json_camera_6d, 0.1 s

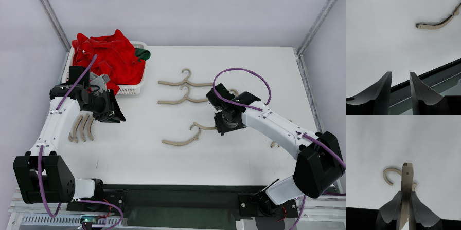R 174 44 934, 15 20 97, 23 95 -23, 11. L -189 10 892, 51 12 85, 83 -30 -46, 25. Camera 947, -1 -48 -87
{"right": {"position": [0.174, 0.044, 0.934], "rotation": [0.961, -0.257, -0.099, 0.230, 0.946, -0.228], "gripper": 0.011}, "left": {"position": [-0.189, 0.010, 0.892], "rotation": [-0.202, -0.946, 0.254, 0.835, -0.302, -0.461], "gripper": 0.025}}

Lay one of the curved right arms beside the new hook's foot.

{"right": {"position": [0.193, 0.075, 0.937], "rotation": [0.924, -0.318, -0.212, 0.206, 0.881, -0.426], "gripper": 0.000}, "left": {"position": [-0.226, 0.018, 0.914], "rotation": [-0.130, -0.983, 0.128, 0.902, -0.171, -0.397], "gripper": 0.024}}
